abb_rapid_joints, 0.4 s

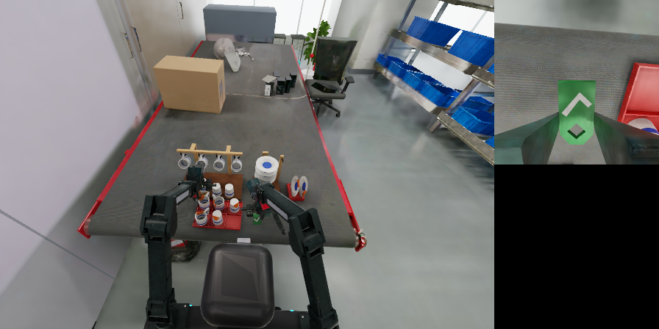R joints 27 128 102 -54 3 23, 412 -41 70, 13 4 -99, -9 100 3, 37. L joints -3 126 87 -6 -2 0, 568 256 93, 68 1 -73, -2 100 -1, 46. Camera -72 11 930, 69 1 -72, 6 -100 3
T_ROB_R: MoveAbsJ [27.1,127.8,101.7,-53.5,2.6,22.7], vmax, fine, tool0;
T_ROB_R: g_MoveTo 37.2;
T_ROB_L: MoveAbsJ [-3.3,125.5,86.5,-6.4,-1.6,-0.2], vmax, fine, tool0;
T_ROB_L: g_MoveTo 46.3;

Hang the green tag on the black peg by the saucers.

T_ROB_R: MoveAbsJ [21.2,115.5,84.5,-29.5,1.0,11.8], vmax, fine, tool0;
T_ROB_R: g_MoveTo 26.2;
T_ROB_L: MoveAbsJ [-3.3,126.4,85.4,-4.3,-1.6,-0.2], vmax, fine, tool0;
T_ROB_L: g_MoveTo 27.6;
